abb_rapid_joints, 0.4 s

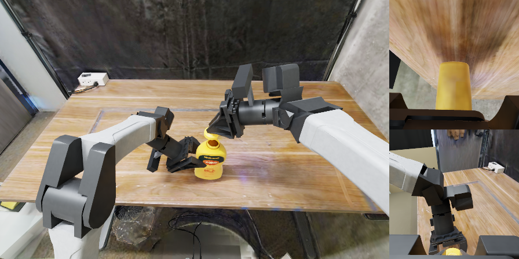R joints 16 99 89 -23 -51 -27, 404 -11 252, 28 89 -35, 95 -30 -1, 18. L joints -14 125 96 -51 43 -104, 406 2 106, -4 -70 -72, 100 -6 0, 42. Camera 39 23 635, 69 2 -73, 2 -100 -1
T_ROB_R: MoveAbsJ [15.9,99.3,88.5,-23.5,-51.5,-27.5], vmax, fine, tool0;
T_ROB_R: g_MoveTo 17.9;
T_ROB_L: MoveAbsJ [-13.6,125.0,95.6,-51.1,43.3,-103.6], vmax, fine, tool0;
T_ROB_L: g_MoveTo 42.3;

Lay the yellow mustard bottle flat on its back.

T_ROB_R: MoveAbsJ [15.8,98.4,87.4,-22.6,-50.7,-26.6], vmax, fine, tool0;
T_ROB_R: g_MoveTo 3.7;
T_ROB_L: MoveAbsJ [-13.7,124.3,96.3,-51.6,42.1,-102.6], vmax, fine, tool0;
T_ROB_L: g_MoveTo 30.1;
